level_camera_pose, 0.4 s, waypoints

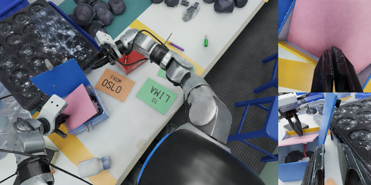R -165 540 270, -86 17 -48, -45 17 88, 15. L -251 606 107, 24 88 40, 86 0 -52, 0. Camera 690, 0 95 31, 100 0 0
R459635318414517452455517588015 L437652277524588540586500448000

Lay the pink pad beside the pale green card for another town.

R461638313417540460446463575016 L437652277525588540586500448000
